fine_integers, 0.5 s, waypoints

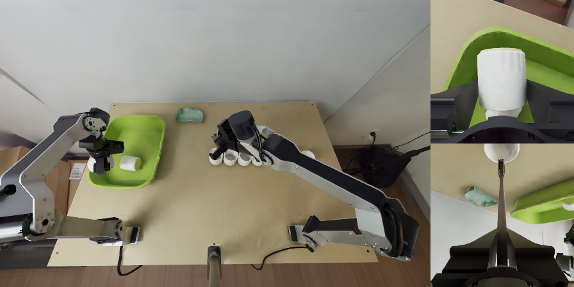R 318 -2 216, 52 57 -64, -74 68 0, 9. L 257 439 113, -12 32 -94, 94 34 -1, 62. Camera 40 3 702, 46 -1 -89, -1 -100 1
31816,-220,21580,-9260,21103,4355,930,25728,43856,11292,-16372,-23182,-2796,6159

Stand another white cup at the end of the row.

31807,-206,21566,-9262,21107,4366,0,26029,41528,13671,-16692,-24203,-3290,2051
